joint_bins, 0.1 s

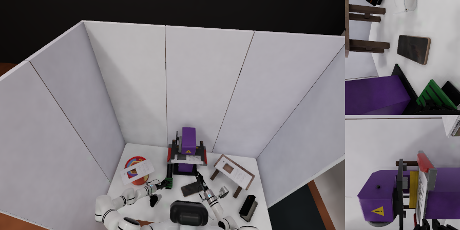R joints -4 104 -140 -88 47 -31 63, 403 -77 236, 88 48 1, 1 0 -100, 12. L joints -25 -88 154 65 -16 20 56, 388 105 66, 53 -66 -53, -33 42 -85, 0. Camera -96 63 1319, 68 3 -73, 6 -100 1

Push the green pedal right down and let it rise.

128 128 128 128 128 128 128 49 128 123 129 119 129 133 129 0
